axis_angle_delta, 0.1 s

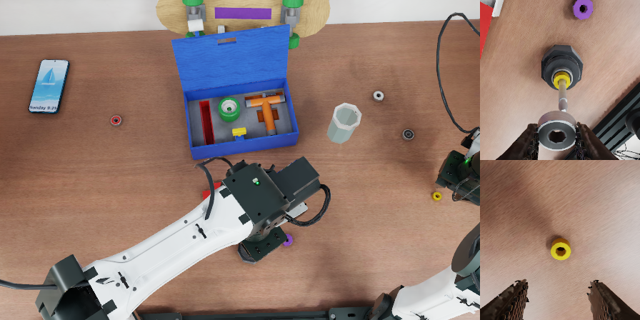R 265 -427 67, 1 0 -100, -56 -83 -1, 41. L 165 1 160, 0 0 -100, -84 -54 0, 25. Camera 23 20 891, 37 0 -93, -3 -100 -1

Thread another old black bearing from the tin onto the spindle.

right gripper: 4.1
left position: -0.4 0.1 -0.8; rotation: 0.81 0.38 0.43 0.1; gripper: 0.0
